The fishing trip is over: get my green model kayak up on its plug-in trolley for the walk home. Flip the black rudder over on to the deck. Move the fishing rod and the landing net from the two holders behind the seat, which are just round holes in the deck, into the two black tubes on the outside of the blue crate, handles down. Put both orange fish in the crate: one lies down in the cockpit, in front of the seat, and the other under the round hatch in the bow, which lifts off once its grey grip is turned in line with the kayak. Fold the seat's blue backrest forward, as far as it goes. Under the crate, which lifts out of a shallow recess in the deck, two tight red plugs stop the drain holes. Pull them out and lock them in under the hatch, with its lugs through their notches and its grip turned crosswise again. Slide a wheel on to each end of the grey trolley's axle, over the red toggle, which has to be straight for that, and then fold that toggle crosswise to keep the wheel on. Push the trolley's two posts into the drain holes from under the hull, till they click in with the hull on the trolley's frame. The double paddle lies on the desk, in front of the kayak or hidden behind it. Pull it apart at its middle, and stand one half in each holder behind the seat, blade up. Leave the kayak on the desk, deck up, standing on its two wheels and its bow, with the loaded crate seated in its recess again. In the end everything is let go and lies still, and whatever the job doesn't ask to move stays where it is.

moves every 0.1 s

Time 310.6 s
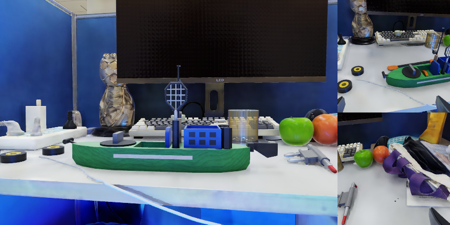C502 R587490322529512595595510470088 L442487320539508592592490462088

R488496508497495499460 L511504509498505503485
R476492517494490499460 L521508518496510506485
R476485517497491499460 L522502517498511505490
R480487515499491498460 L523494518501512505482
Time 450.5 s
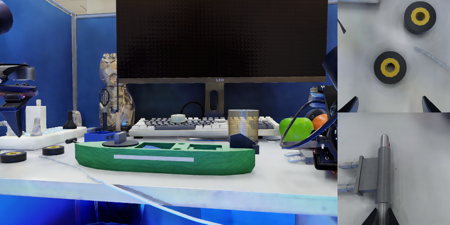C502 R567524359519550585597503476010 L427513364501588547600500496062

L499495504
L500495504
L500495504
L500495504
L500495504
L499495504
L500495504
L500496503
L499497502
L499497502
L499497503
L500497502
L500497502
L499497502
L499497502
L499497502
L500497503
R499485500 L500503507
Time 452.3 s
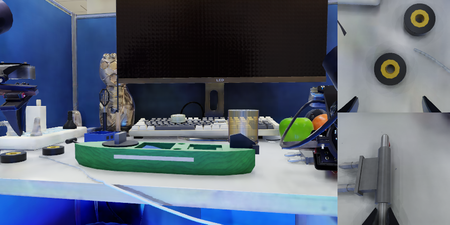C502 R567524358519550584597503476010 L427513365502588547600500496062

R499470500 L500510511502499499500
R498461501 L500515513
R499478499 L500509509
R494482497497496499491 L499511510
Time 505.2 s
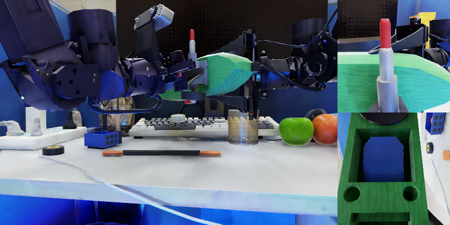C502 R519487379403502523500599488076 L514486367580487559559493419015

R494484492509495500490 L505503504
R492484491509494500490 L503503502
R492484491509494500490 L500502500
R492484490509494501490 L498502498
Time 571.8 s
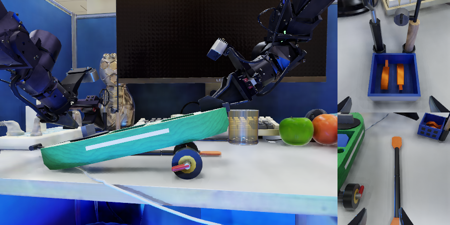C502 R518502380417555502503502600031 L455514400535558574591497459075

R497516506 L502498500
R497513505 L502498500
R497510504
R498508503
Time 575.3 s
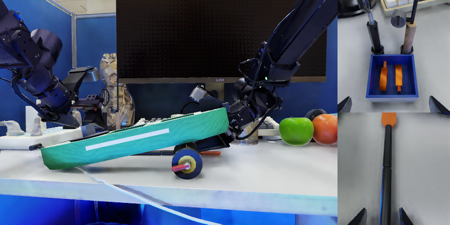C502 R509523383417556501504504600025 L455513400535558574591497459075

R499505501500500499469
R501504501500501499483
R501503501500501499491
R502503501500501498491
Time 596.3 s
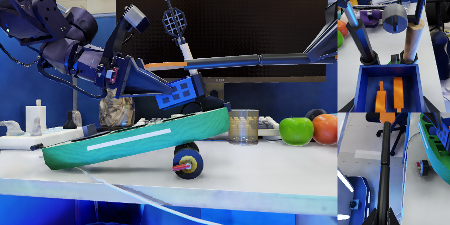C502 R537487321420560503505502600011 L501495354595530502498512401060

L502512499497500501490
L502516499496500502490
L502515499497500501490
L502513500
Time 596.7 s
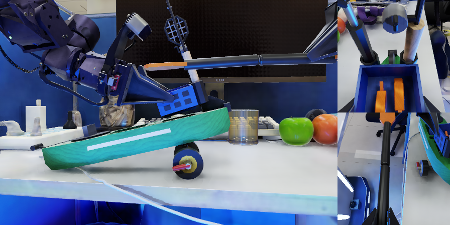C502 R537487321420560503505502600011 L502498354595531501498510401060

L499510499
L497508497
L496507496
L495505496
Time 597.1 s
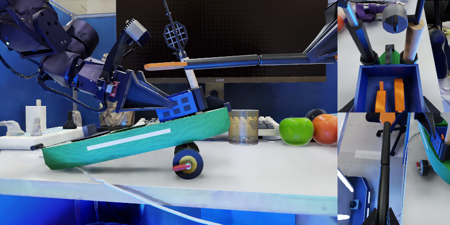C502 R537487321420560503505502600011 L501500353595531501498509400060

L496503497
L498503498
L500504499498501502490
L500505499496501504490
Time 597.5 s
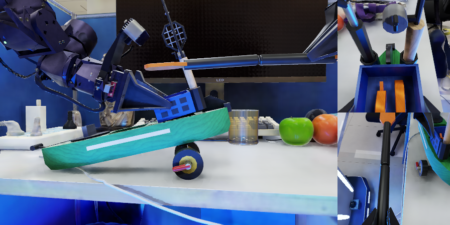C502 R537487321420560503505502600011 L501500352595532501498509400060

L501506500495501505490
L502508501494501505490
L502509501495501505490
L501509501495501506490
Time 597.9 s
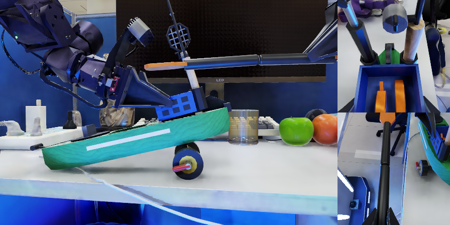C502 R537487321420560503505502600011 L501500353594535497495503400060

L500508501496500505490
L499508500498500503490
L499508500
L499508500
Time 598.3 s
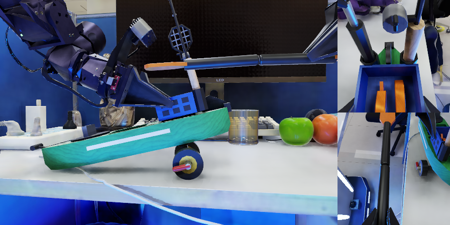C502 R537487321420560503505502600011 L501500353593537496495502400060

L499507500
L499507500
L499507500
L499507500
L499507500
L499506500
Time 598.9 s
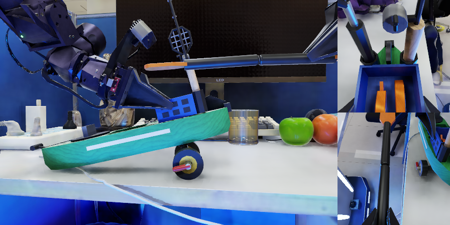C502 R537487321420560503505502600011 L501501353593537496495502400060

L500505500
L500504500
L499504500
L500504500
L500504500
L499504500
L499504500
L499504500
L499504500
L499504500
L499506500498499502490
L498510500497498503490
L498511500497498504490
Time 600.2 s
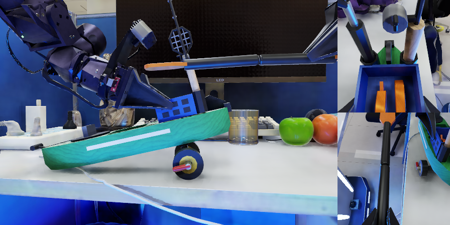C502 R537487321420560503505502600011 L501501353593537495495501400060

L498511500497498504490
L498511500497498504490
L498510500498498504490
L498510500498498503490
L498510500498498503490
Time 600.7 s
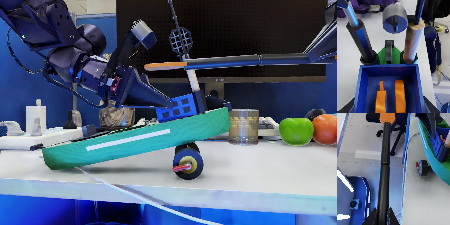C502 R537487321420560503505502600011 L501501353593537495495501400060

L498510500498498503490
L498510500498498504490
L498510500498498504490
L498510500498498503490
L498510500498498503490
L498510500498498503490
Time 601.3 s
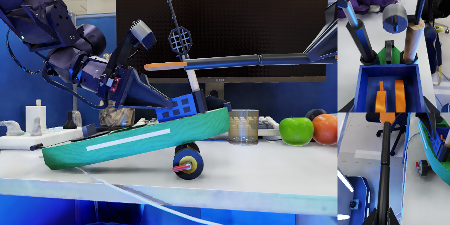C502 R537487321420560503505502600011 L501501353593537495495501400060

L498509500498498504490
L498509500498498504490
L498510500498498504490
L498510500498498504517
L498510500498498504517
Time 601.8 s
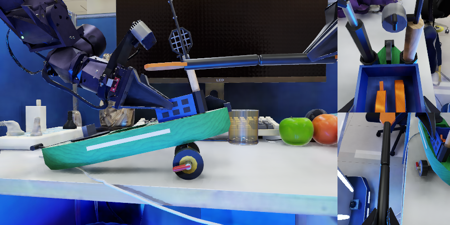C502 R537487321420560503505502600011 L501503353592539496496499400067

L498509500498498504515
hold
L501495501
L501495501
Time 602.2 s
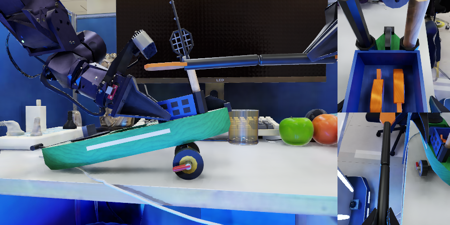C502 R537487321420560503505502600011 L500505352591541496497497400076

L502495501
L492485501503501498500
L483475502503501497500
L477466501504502495500
L478463500505503494500
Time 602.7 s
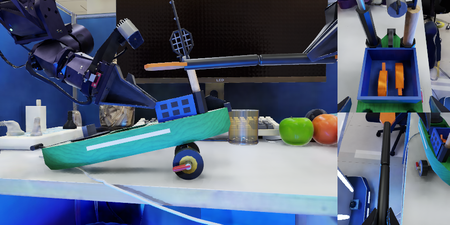C502 R537487321420560503505502600011 L495501353591541497497498400076

L484470495497497492500
L489477491489490490500
L494482490482484489493
L496482492479481488493
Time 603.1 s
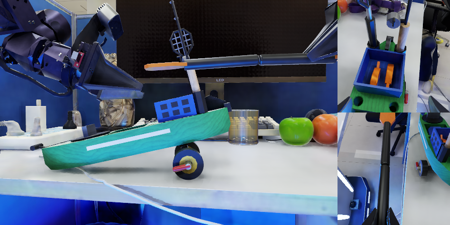C502 R537487321420560503505502600011 L489495349595532504510482402072

L496482493478479487491
L496483494479478488495
L496484494479478488493
L496483493479479488495
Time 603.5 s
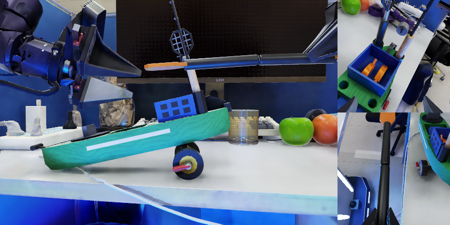C502 R537487321420560503505502600011 L488493344594524522531453417063

L495484493479478488493
L494484493479478488495
L494486494479478487493
L494486493478478487495
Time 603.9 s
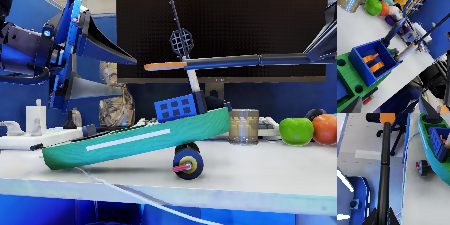C502 R537487321420560503505502600011 L486491339589523540543428445054

L493487493478478488493
L493487493478478488495
L492490492478477488493
L492491491477477488495
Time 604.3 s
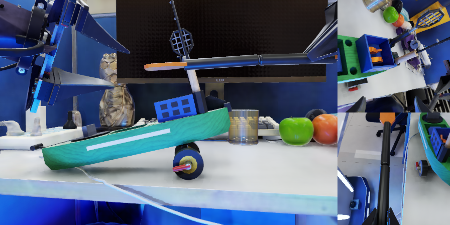C502 R537487321420560503505502600011 L485488335580525554544414475047

L491491492477477488493
L491493492477477488500
L491495491476477489493
L491494491476477489495
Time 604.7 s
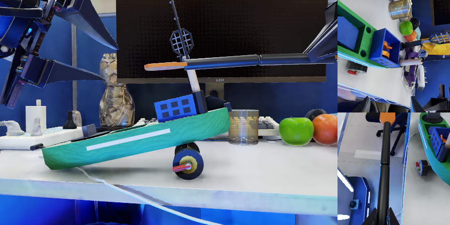C502 R537487321420560503505502600011 L482487330566536566534407517038

R486501505 L490492492477477488493
R473501509500500501490 L490492491477476488500
R465502513 L491492491477476488493
R465502515500503502491 L491492490477476488500
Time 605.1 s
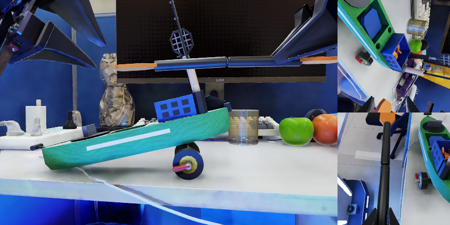C502 R527487324419559502504502600011 L480485326552550570515415550030

R465503515500503502491 L492494495486484491500
R465503516500503502491 L495495500495491495500
R465503516 L498494503500496497500
R465502516 L499493503501498498500
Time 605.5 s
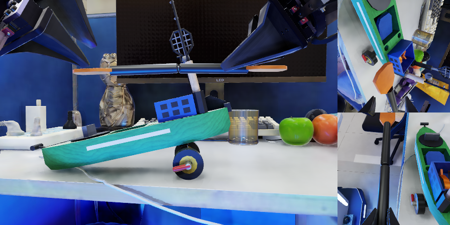C502 R514489328418557502505503600011 L478485324547554569506419559028

R478500512 L500492503502498498500
R491498509 L500492503502498498500
R499498506 L500492504502498497500
R499499504 L500492504502498497500
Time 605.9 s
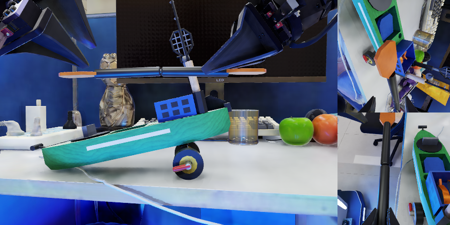C502 R511489329418557503506503600011 L478486324547555569506420559028

R499498504 L500491503502499498500
R499498504 L500491503502499498500
R499498504 L500492504502499498500
R499498504 L500491504502499497500
R499499504 L501491503502499497500
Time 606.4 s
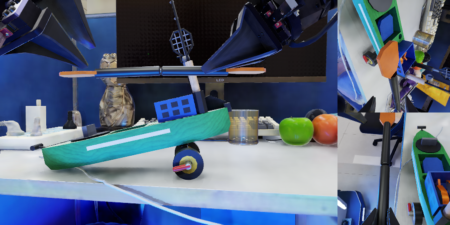C502 R511489330418557504506503600011 L478486324546555569506420559028

R499499503 L502491502502499497500
L502491503502499497500
L501491503502499498500
L501491503502499498500
L501492503502499498500
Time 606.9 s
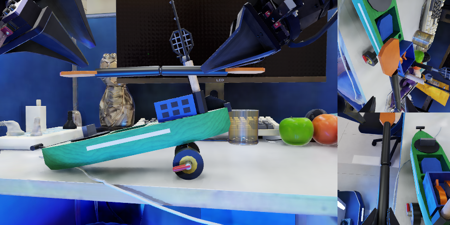C502 R510489330418557504507502600011 L478485324547555569506420559028

L501492503502499498500
L501492503502499498500
L504496510503499496500
L507500516503498494500
L508501518504499493500
L508498515504499494500
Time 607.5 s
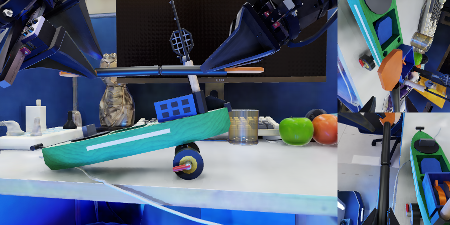C502 R510489330418557504507502600011 L479488328547553570503419559028

L506494510503499495500
L506494509503500496500
L505496509502500497500
L506496509502500497500
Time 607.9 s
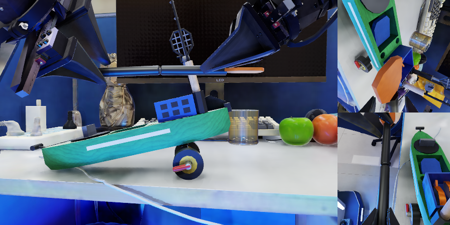C502 R510489330418557504507502600011 L481490331548552571501419559028

L505495508503500497500
L506494509503500497500
L505494509503499497500
L504493506502499498472
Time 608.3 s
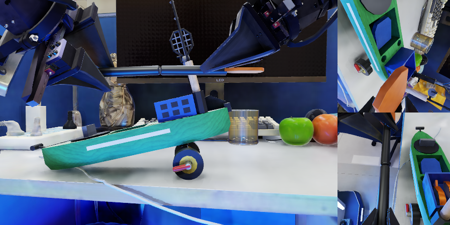C502 R510489330418558504507502600011 L482492333548552571501419559022

L502490505503500497472
L502490503503500498485
L502492502502500498490
L502492502502500498490
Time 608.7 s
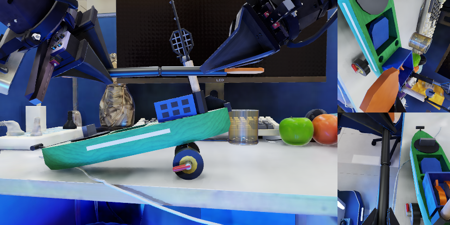C502 R510489330418558504507502600011 L482491333548551571501419558011

L502492502502500498490
L502492502502500498490
L502492502
L502492502
L502493502
L502494501
L502494501
L502494501
L502494501
L502495501
L502495501
L502495501
L502495501
L502495501
L502495501
L501496501
L501496501
L501497501
L501497501
L501497501
L501497501
L501497501
L501497501
L501497501
L501497501
L501498501
L501498501
R500501500500500500519 L501497501
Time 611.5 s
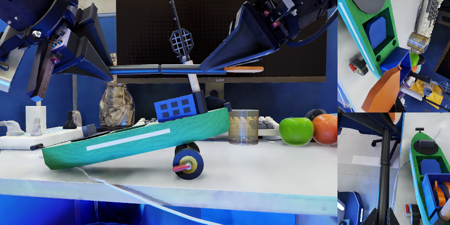C502 R510488330418557504506502600012 L483490333548550572500418557011

R500501500500500500519 L501497501
R500501500500500501515
L497506499
L496510498497499503490
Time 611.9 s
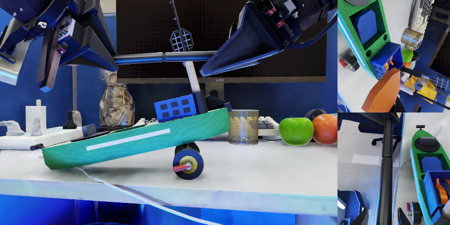C502 R511489330418558504507502600028 L484487334550547573498417555011

R499497501 L496509498498499503490
R499497501 L496509498498499503490
R505485500 L497509499498499502490
R511471499 L496509499498499502490
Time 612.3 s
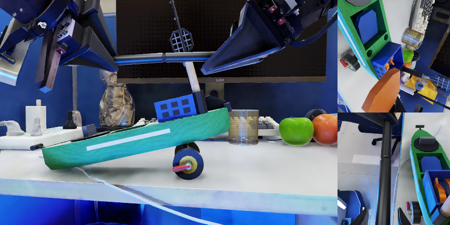C502 R512487331419558505508503600028 L484487334551547572498417555011

R510471497496505505500 L496509499498499502490
R506481493491510509500 L496509499498499503490
R502492494485517512500 L496509499498499503490
R500493498483522515500 L496509498498499503490
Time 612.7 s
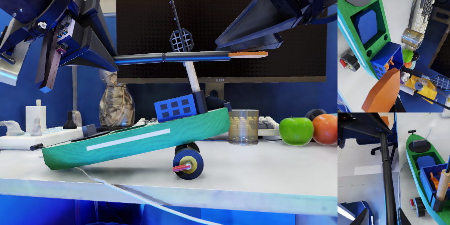C502 R515482329416553510519512597028 L484487334551547573498417555011

R498492501482524516500 L496509499498499503490
R498492501481525516500 L496508499498499503490
R499494501480525516500 L495508500498498502490
R499495501480525516500 L495507500498498502490
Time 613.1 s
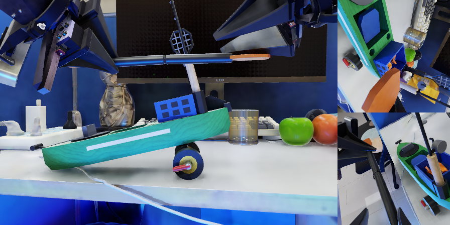C502 R515481329413540529545542579028 L484488333551548571499417556011

R500496501480525516500 L495506501499498502490
R500496501480525515500 L496505501
R501497501481526515500 L496504502
R501498502481526515500 L496504502
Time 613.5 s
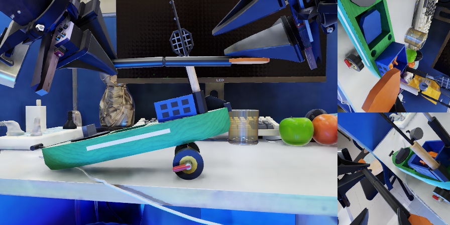C502 R516482328418535546556567549028 L484488333551548572500417556011

R502499502481526515500 L496504501
R503497503481527515500 L496506500
R503497503482527515500 L496506500
R503497502482527515500 L496507500
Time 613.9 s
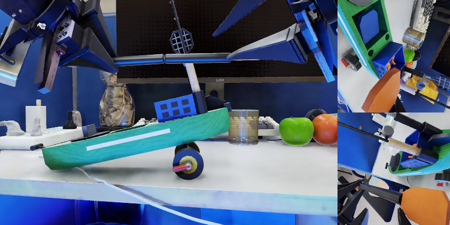C502 R516482327429535561553584513028 L484487334551547572498417556011

R504498502482527515500 L496507500498498502490
R505499501481527515500 L496507500498498502490
R505500502481527515500 L496507500498499502490
R504497502482527516500 L496508500499499503490
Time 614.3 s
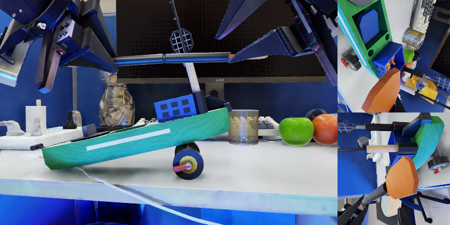C502 R517484325442540571540590481028 L484487334551547572498417556011

R504497501482528516500 L496508499499499503490
R505498500482528515500 L496507499499499503490
R506499500482528515500 L496508499498499503490
R506500500482528515500 L496508499498499503490
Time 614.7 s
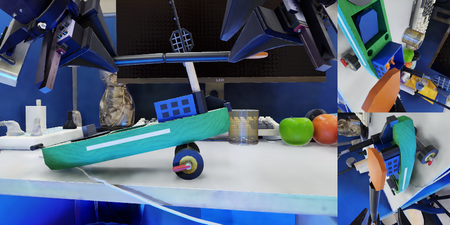C502 R518484324461551577509585449028 L484487334551547572498417556011

R504499501489518510500 L496508499498499503490
R504498502496509505500 L496508499498499503490
R502497502500503501500 L496508499498499503490
R501496503 L497506500
